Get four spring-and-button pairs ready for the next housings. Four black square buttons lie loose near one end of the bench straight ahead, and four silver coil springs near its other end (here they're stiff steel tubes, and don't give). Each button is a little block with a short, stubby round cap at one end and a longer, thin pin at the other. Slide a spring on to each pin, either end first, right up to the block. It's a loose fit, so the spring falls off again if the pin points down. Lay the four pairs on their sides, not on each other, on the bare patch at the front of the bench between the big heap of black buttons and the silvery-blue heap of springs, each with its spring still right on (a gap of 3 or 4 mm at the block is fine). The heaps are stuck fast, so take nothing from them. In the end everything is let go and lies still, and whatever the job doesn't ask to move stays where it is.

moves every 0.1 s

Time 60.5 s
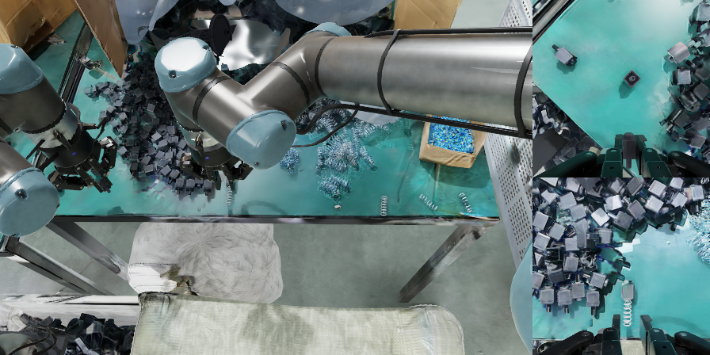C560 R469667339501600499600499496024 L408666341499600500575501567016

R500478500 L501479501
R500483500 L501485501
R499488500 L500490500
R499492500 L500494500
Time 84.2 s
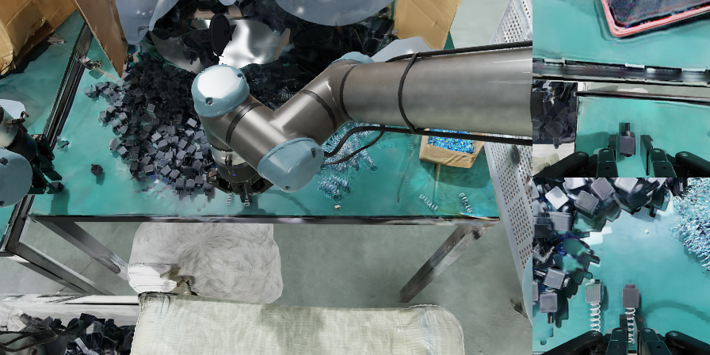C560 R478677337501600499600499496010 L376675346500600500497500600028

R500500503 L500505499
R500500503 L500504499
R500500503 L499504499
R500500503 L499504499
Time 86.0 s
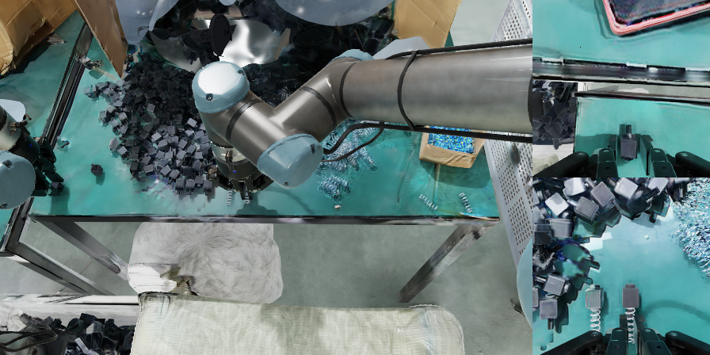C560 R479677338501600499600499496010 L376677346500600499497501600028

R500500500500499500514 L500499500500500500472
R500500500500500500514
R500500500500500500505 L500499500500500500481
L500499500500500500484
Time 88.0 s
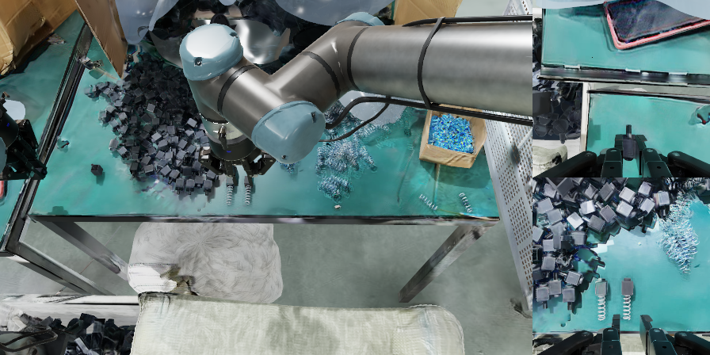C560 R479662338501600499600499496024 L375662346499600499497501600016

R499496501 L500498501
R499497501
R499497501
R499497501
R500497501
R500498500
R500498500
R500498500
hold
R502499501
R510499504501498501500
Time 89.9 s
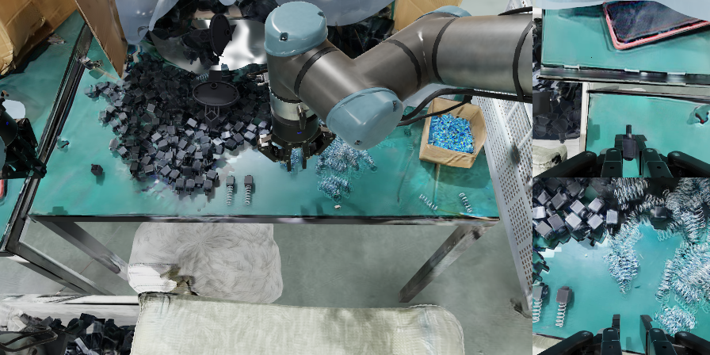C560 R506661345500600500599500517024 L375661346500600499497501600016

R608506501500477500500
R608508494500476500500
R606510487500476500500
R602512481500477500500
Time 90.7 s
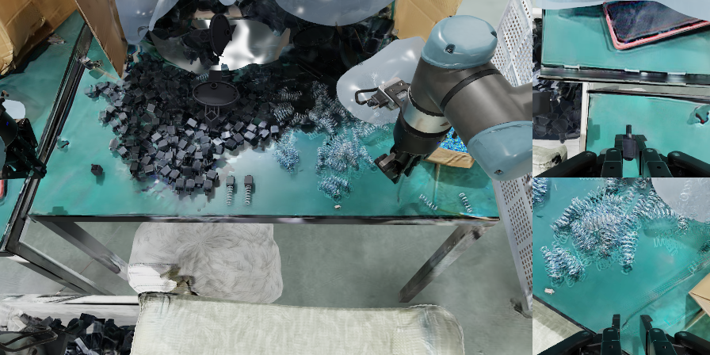C560 R553665339500600500586500552024 L375661346500600499497501600016

R556513471499485500500
R544511475500488500500
R531509481500491500500
R520506487500494500500
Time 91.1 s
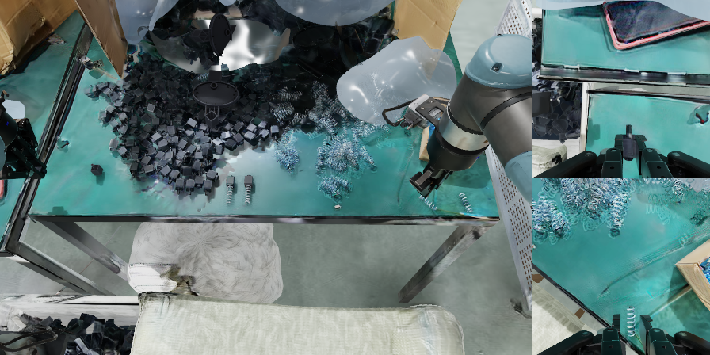C560 R565667333500600500579500561024 L375661346500600499497501600016

R512504492500496500500
R506503496
R503502497
R502502498
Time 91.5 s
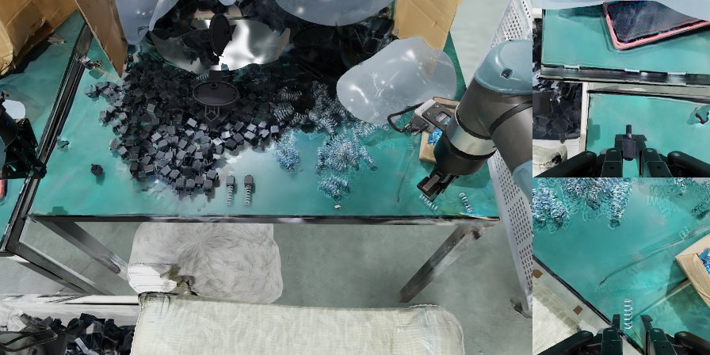C560 R567668332500600500578500563024 L375661346500600499497501600016

R501501499
R501501499
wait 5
L501500500
L503500502500498500490
L507500504500496500490
L512499507500494500490
L518499510501492500490
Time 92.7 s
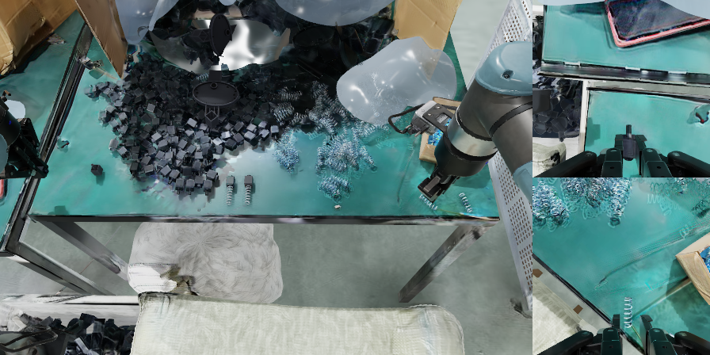C560 R567668332500600500578500563024 L376661347499600499495501600016

L524498513501489500490
L530498515501487500490
L536498517500485500490
L541499518500482500490
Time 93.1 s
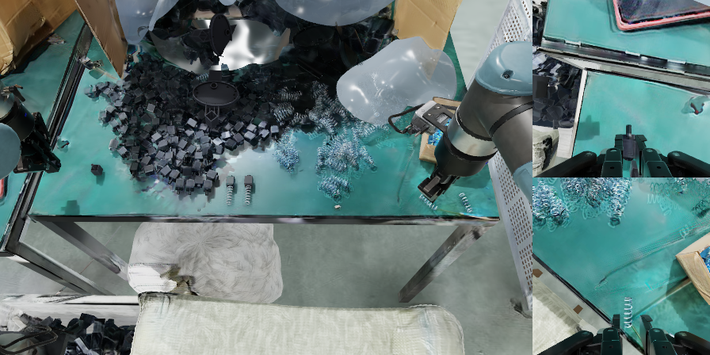C560 R567668332500600500578500563024 L382661349500600499485501599016

L546499519500480500490
L552499519500478500490
L557500519500477500490
L562500518500476500490
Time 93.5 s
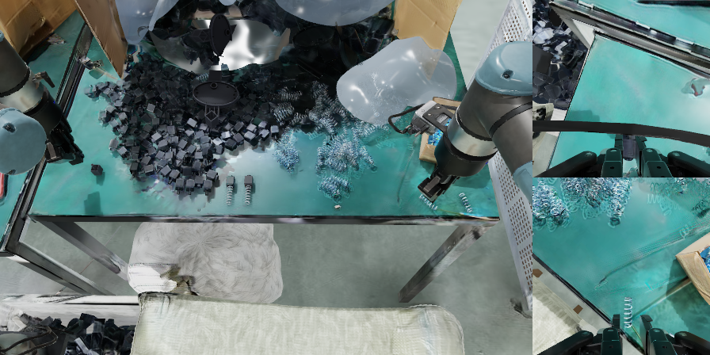C560 R567668332500600500578500563024 L395661355499600499467501594016

L566500517500475500490
L570501515500473500490
L573502513501472500490
L576502510501471500490
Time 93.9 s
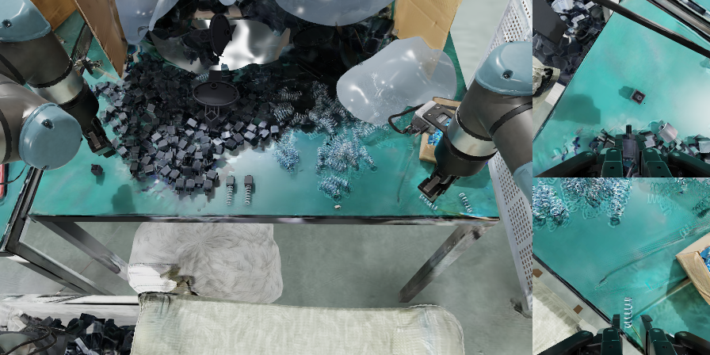C560 R567668332500600500578500563024 L411661358499600499447500585016

L579503507501471500490
L581504504500471500490
L582504500500471500490
L583505496500471500490
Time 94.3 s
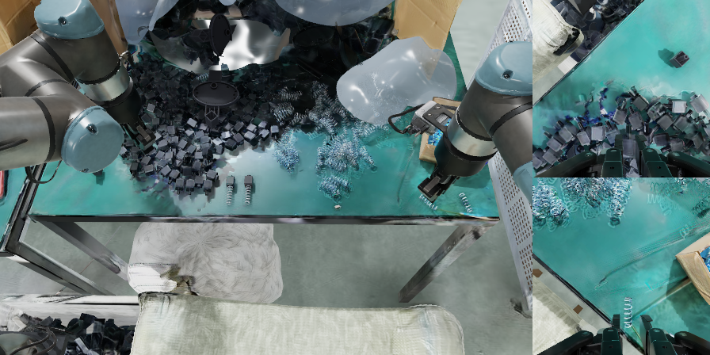C560 R567668332500600500578500563024 L430662360499600499428500569016

L583506493500471500490
L582507489500471500490
L580507486500472500490
L578507483500472499490
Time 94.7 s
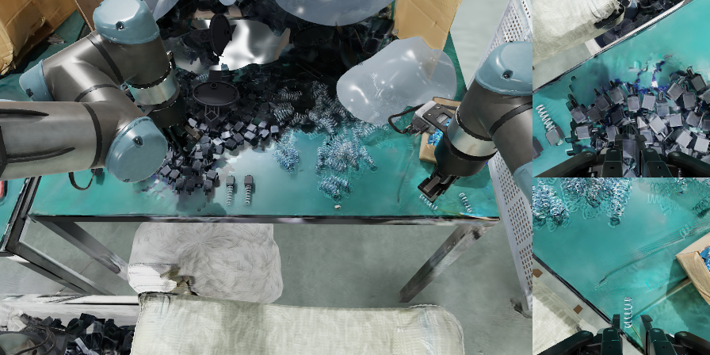C560 R567668332500600500578500563024 L447663358499600499415500553016

L576507481500473499490
L573508479500474499490
L569508478500476500490
L565508477500478500490
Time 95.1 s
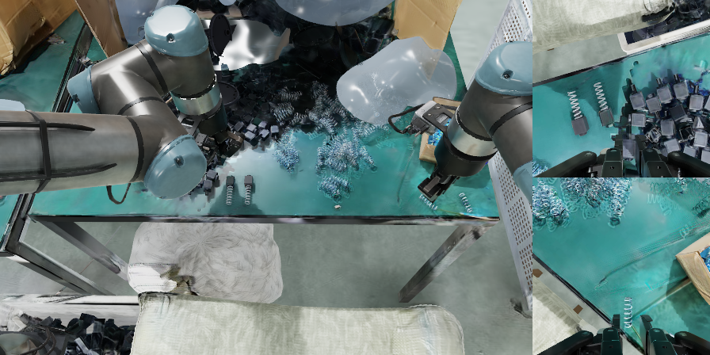C560 R567668332500600500578500563024 L467666353500600499405500530016

L559507477500479500490
L554507477500481500490
L547506479500483500490
L541506481500485500490
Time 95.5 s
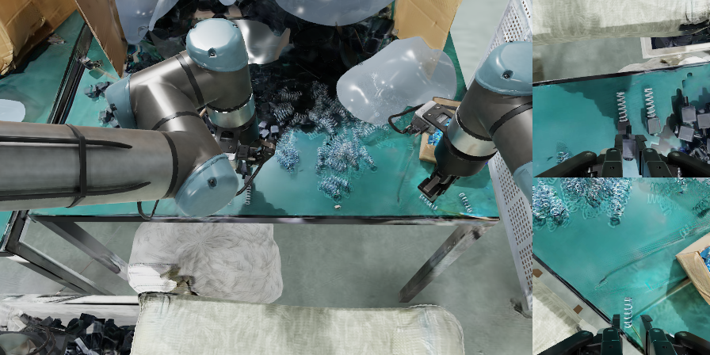C560 R567668332500600500578500563024 L480667348500600499401500514016

L535505483500488500490
L527504486500490500490
L520503490500493500490
L513502494500496500490
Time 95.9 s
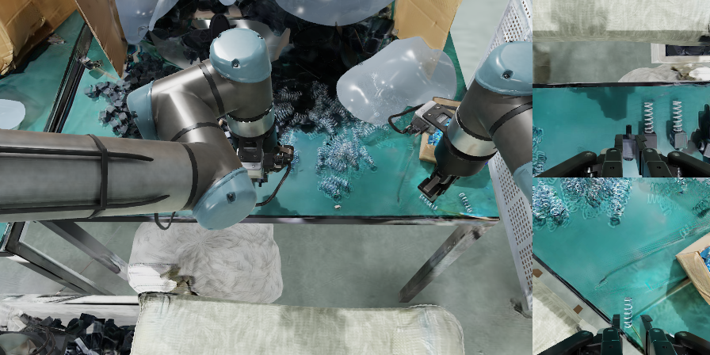C560 R567668332500600500578500563024 L487668344500600499400500505016

L508501496
L505500498
L503500499
hold
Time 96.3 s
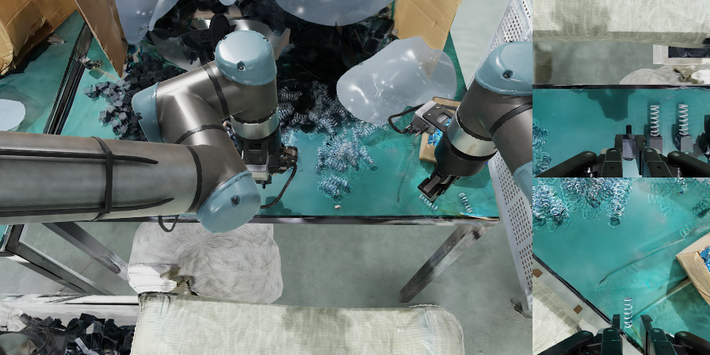C560 R567668332500600500578500563024 L488669343500600499400500504016

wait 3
R500504500 L500502500
R500508500 L500504500
R500511500 L500506500
R500513499 L500507500
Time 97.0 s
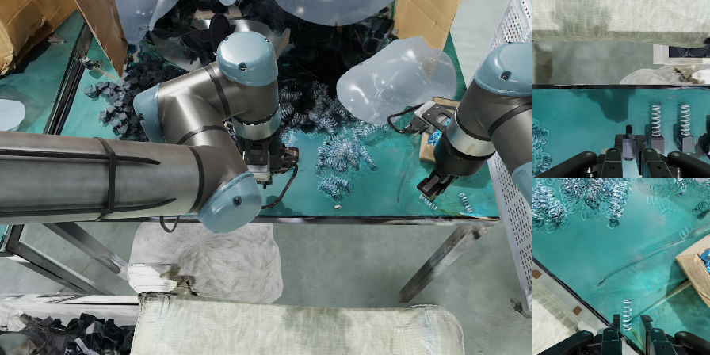C560 R567669332500600500578500563024 L488669343500600499400500504016

R500513498 L499508500
R500511497 L499507500
R500511497 L499507500
R500510497 L499508500
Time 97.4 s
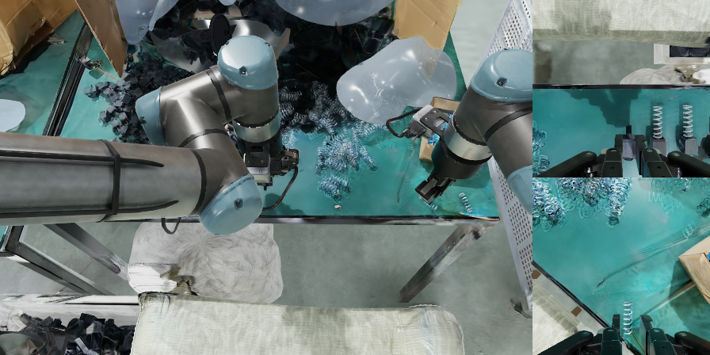C560 R567671332500600500578500563024 L488671343500600499400500504016

R500510498 L499508500
R500509498 L499508500
R501509498 L499508500
R501508498 L499507500
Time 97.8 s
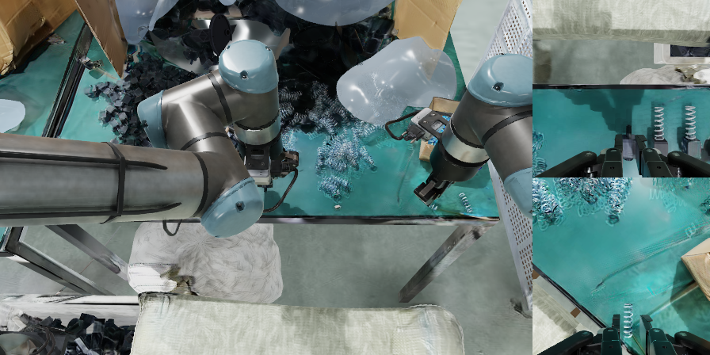C560 R567673332500600500578500563024 L488673343500600499400500504016

R501508497 L499506500
R501507497 L499505500
R501506497 L499505500
R501506498 L499505500
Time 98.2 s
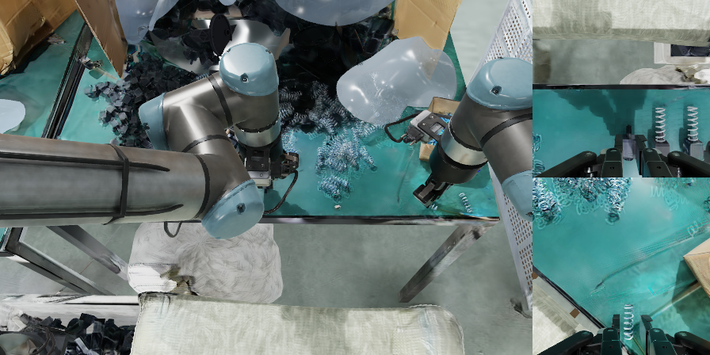C560 R567674332500600500578500563024 L488674343500600499400500504016

R501506498 L499505500
R501506498 L499505500
R501506498 L499505500
R501506498 L499505500
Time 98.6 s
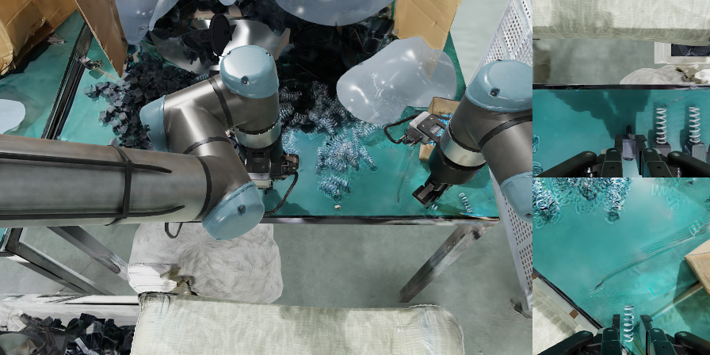C560 R567676332500600500578500563024 L488675343500600499400500504016

R501506498 L499504500
R501506498 L499504500
R501506497 L499504500
R501506497 L499505500
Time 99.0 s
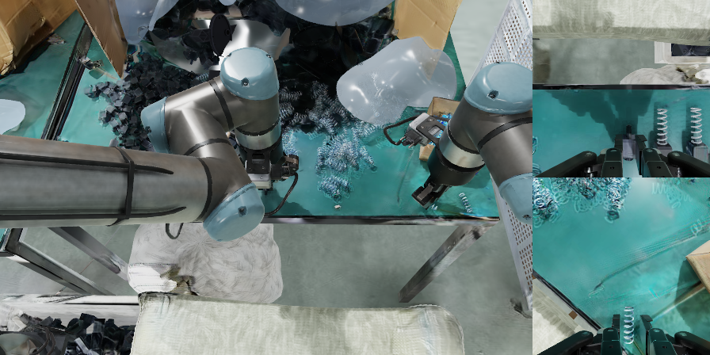C560 R567677332500600500578500563024 L488676343500600499400500504016

R501505497 L499504500
R501504498 L499503500
R501503498 L499502500
R501502498
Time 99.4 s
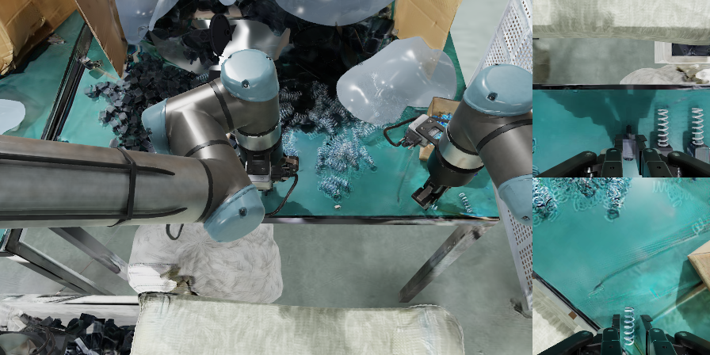C560 R567677332500600500578500563024 L488677343500600499400500504016

R501502498
R501502498
R501502498
R501502498
R501501498
R501501498
R500501498
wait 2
L500499500500500500514
L500499500500500500512
R500500499500500500476 L500499500500500500512
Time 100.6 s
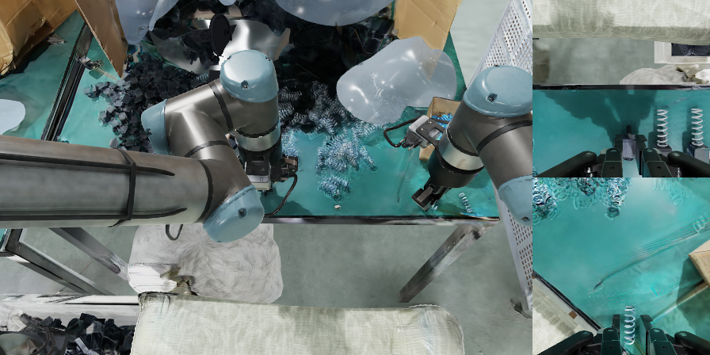C560 R567678332500600500578500563024 L488677343500600499400500504017

R500500499500500500476 L500499500500500500512
R500500500500500500476 L501499500500500500510
hold
R500499500500500500489 L501493500
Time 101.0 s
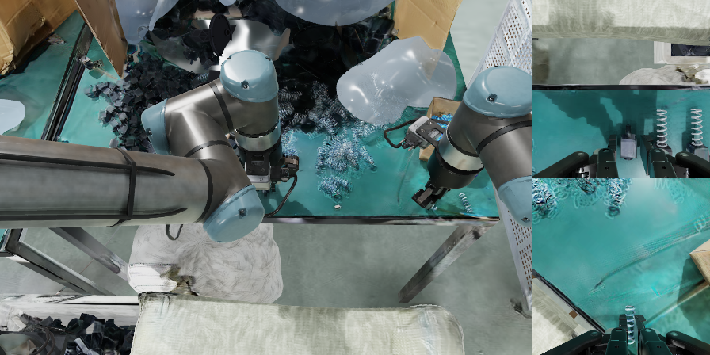C560 R567678332500600500578500563011 L488677343500600499400500504028

R500499500500500500489 L501487500
R500499500500500500489 L501482500
L501480500
R500496500 L501478500
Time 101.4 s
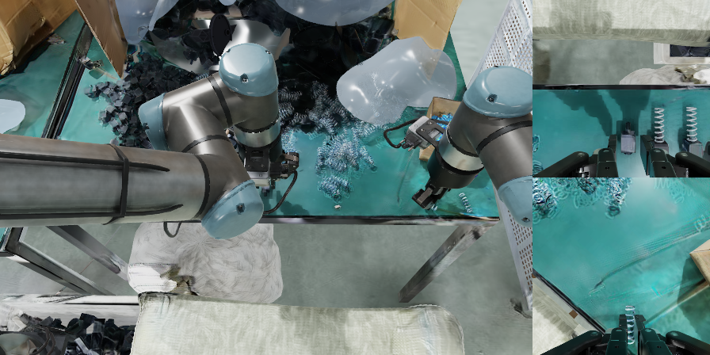C560 R567678332500600500578500563011 L488673343500600499400500504028

R500492501 L500477500
R500488501 L500476500
R500486502 L500475500
R500484503 L501475500
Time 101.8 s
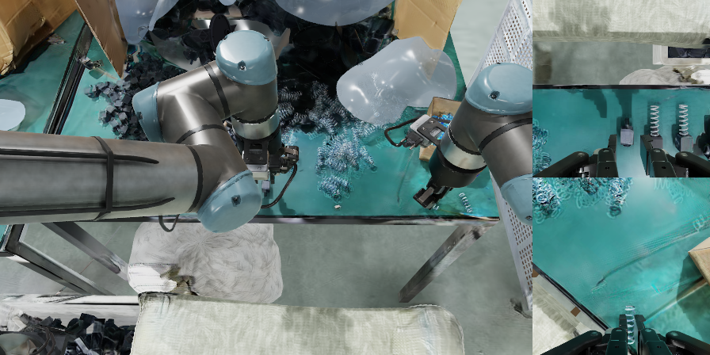C560 R567676331500600499578500563011 L488668343500600499400500504028

R500484503 L501475500
R500482502 L501475500
R500480502 L501475500
R500478502 L501475500
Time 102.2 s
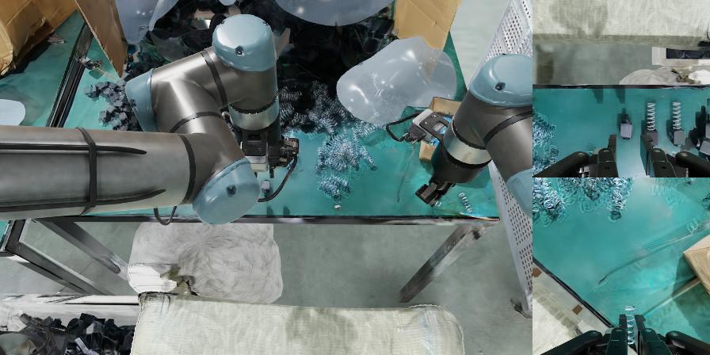C560 R567672331500600499578500563011 L488662343500600499400500504028

R500477503 L500475500
R500476503 L500474500
R500477503 L500475500
R500476503 L501475500
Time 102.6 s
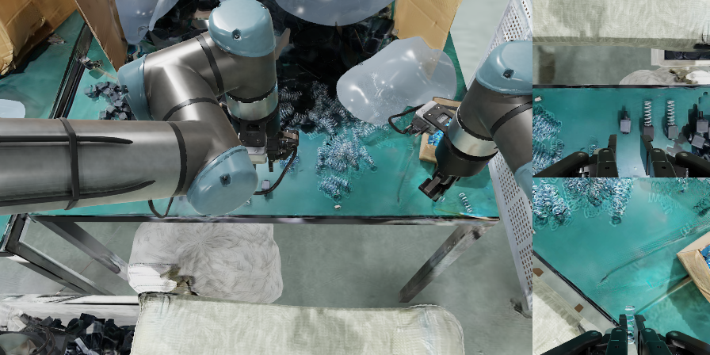C560 R567667331500600499578500563011 L488657343500600499400500504028

R500475503 L501475500
R500478502 L501479500
R500484502 L501485500
R500489502 L500490500
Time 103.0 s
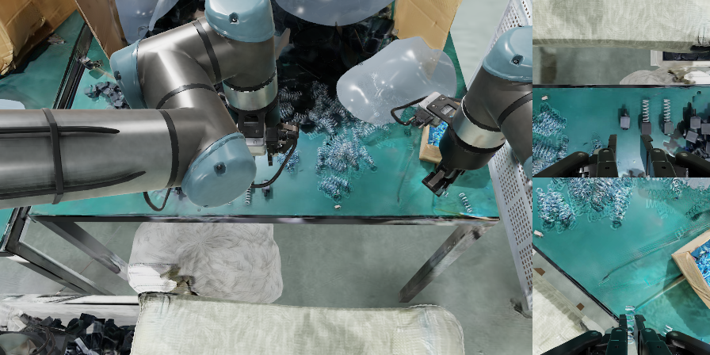C560 R567662331500600499578500563011 L488651343500600499400500504028

R500494502 L500494500
R500496503 L500497500
R500497503
R500498503
R500498503
R500498503
R500498502
R500498502
R500498502
R500499502
R500499502
hold
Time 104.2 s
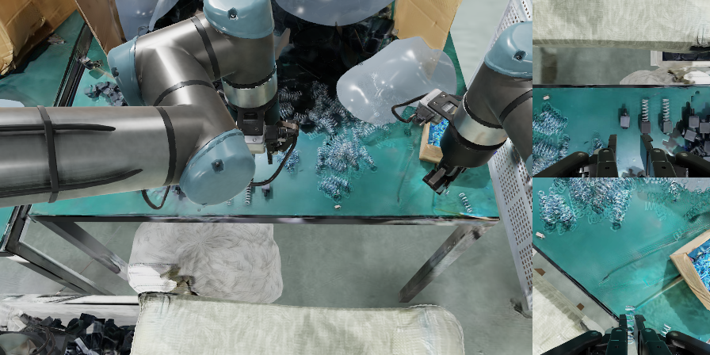C560 R567661331500600500578500563011 L488650343500600499400500504028

hold
L497501502500498499500
L486505508498494499500
L470510516494487497500
L449517524490479496500
L429523531486470494500
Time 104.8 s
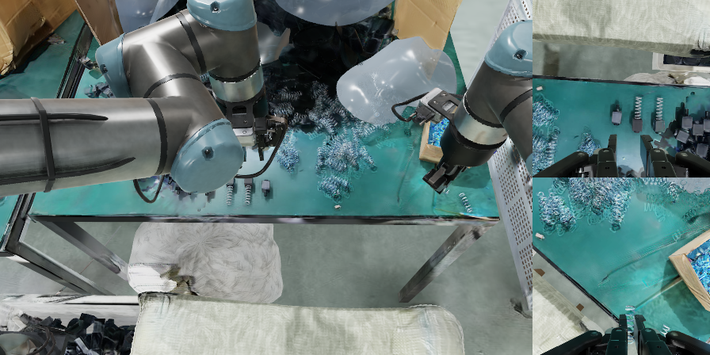C560 R567661332500600500578500563011 L482652347502600495400502495028

L411526535482462491500
L395528536480455489500
L383527533478450486500
L376525527477446484500
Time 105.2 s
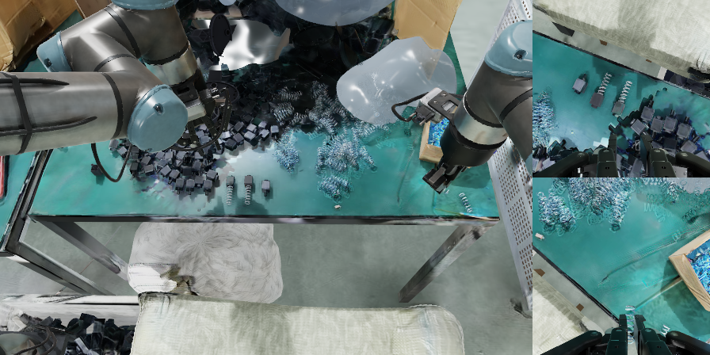C560 R567661332500600500578500563011 L458658356515597482409507460028

L403518518482457487500
L402515512482456485500
L402511506482455483500
L396508501482451481500
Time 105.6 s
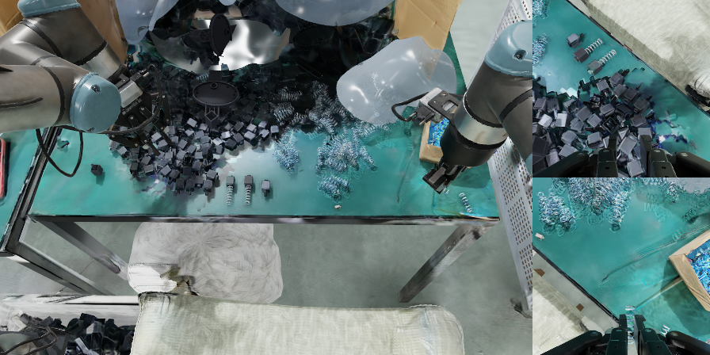C560 R567661332500600500578500563011 L433662360535591477432508427028

L395504496482449479500
L399500491483450478500
L409497488485454479500
L422495487488459480500
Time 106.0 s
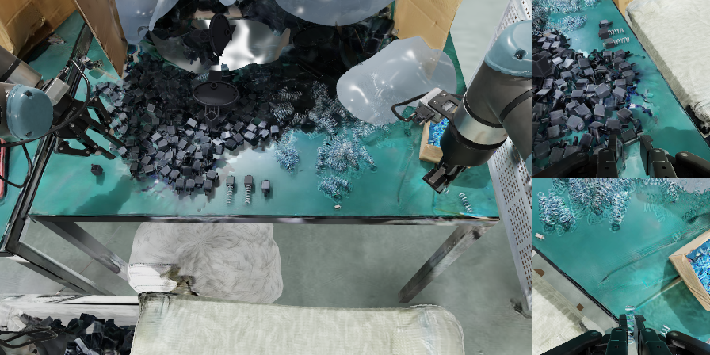C560 R567661332500600500578500563011 L409663358558580484468505405028

L437494487490467483500
L455495489493475488500
L471497492496484492500
L484498495498491496500
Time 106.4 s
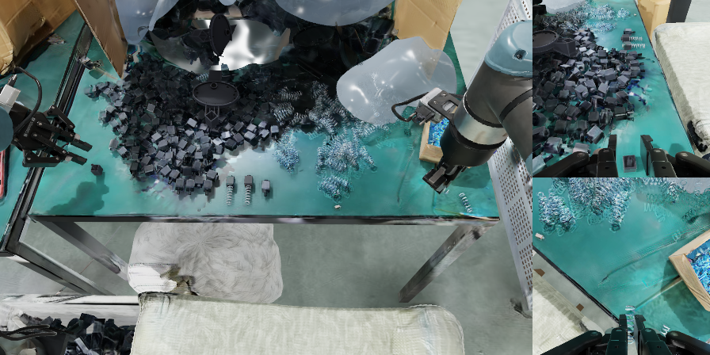C560 R567661332500600500578500563011 L397662356570572494491501400028

L492500497499495498500
L496500498
L498500499
hold
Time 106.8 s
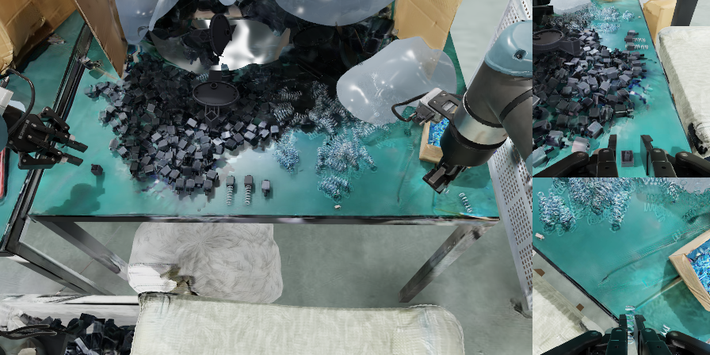C560 R567661332500600500578500563011 L395661355571571496494500400028

R498500501
R493499503500502500490
R486499506500504500490
R476498510500508500490
R465497513500511500490
R454497515500514500490
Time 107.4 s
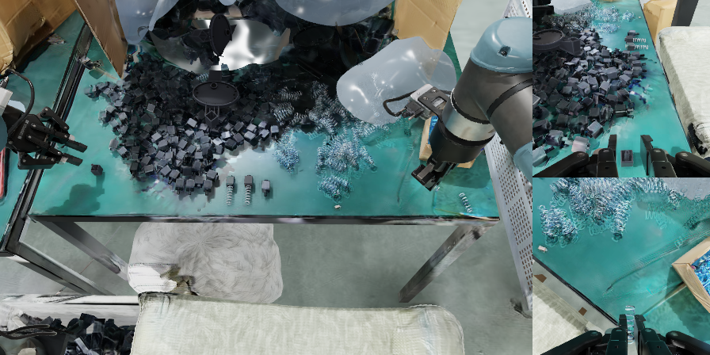C560 R562661334500600500581500558011 L395661355571571496494500400028

R444498516500516500490
R434499516500519500490
R426501514500521500490
R418503511500522500490
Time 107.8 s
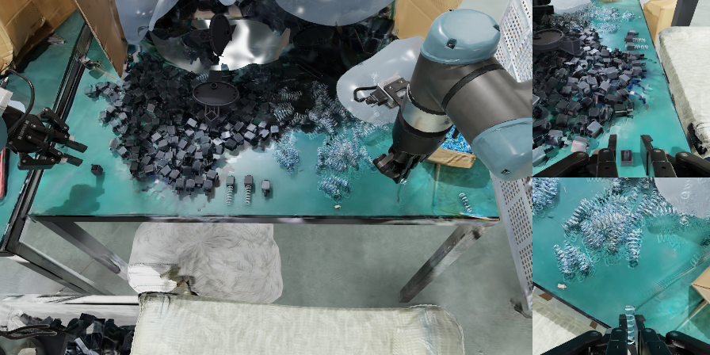C560 R547660337500600499589500546011 L395662355571571496494500400028

R412505507500523500490
R407507502500524500490
R404509497500524500490
R403511491500524500490
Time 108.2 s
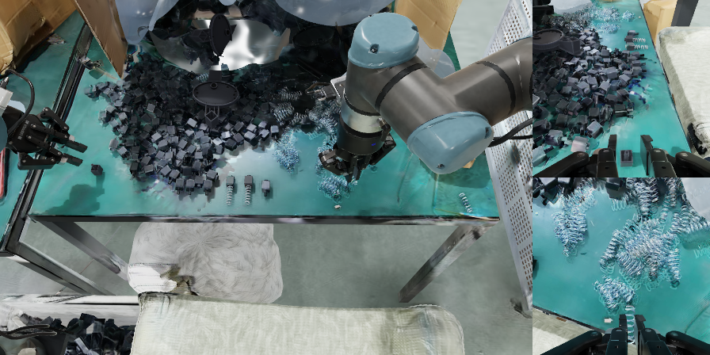C560 R529661339500600499595500530011 L395662355571571496494500400028

R405513486500523500490
R409514482500522500490
R416514479500520500490
R424514478500518500490
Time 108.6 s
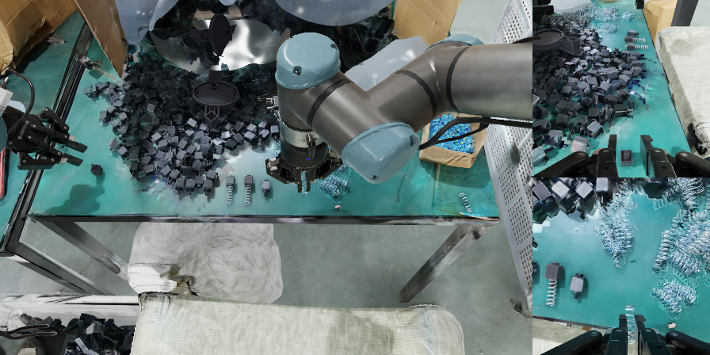C560 R504665335500600499600500509011 L395662355571571496494500400028

R435513478500515500490
R447511481500512500490
R461508485500509500490
R475506490500506500490
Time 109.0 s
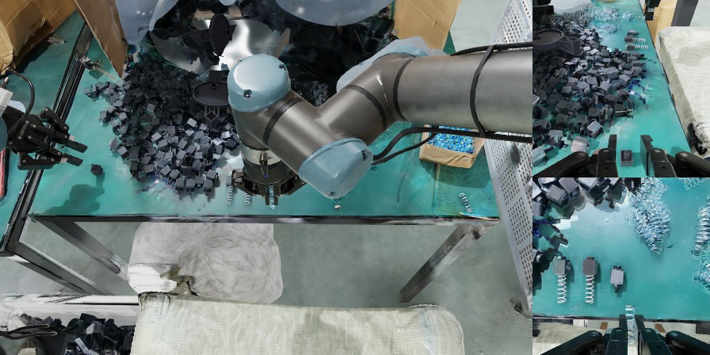C560 R491667330500600499600500498011 L395662355571571496494500400028

R485503494500503500490
R492502497
R496501499
R498501500
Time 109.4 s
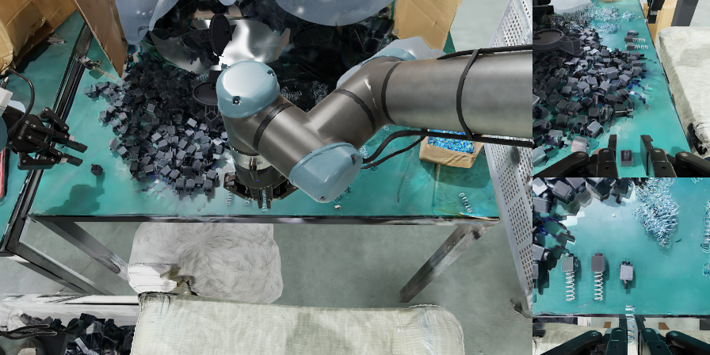C560 R488668329500600499600500496011 L395662355571571496494500400028

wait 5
R499503499
R499507499
R498510499
R498512499
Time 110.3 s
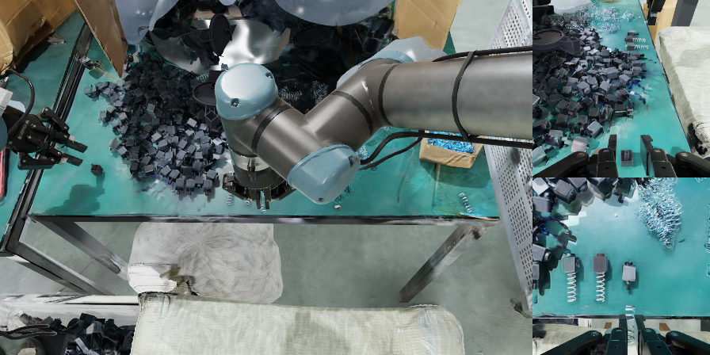C560 R487669329500600499600500496011 L395662355571571496494500400028

R499512498
R500512498
R501512498
R502511498
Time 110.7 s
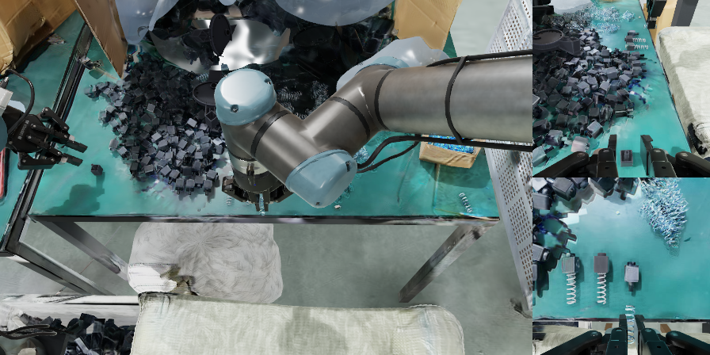C560 R487672329500600500600500496011 L395662355571571496494500400028

R502511498
R502510498
R502509499
R502509499
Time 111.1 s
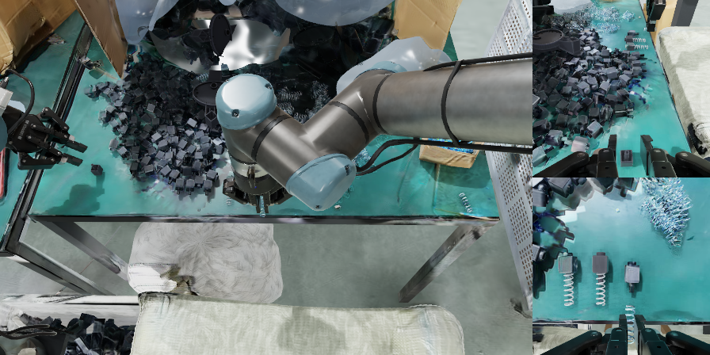C560 R487674329500600500600500496011 L395662355571571496494500400028

R502508499
R502508499
R502507499
R502506500
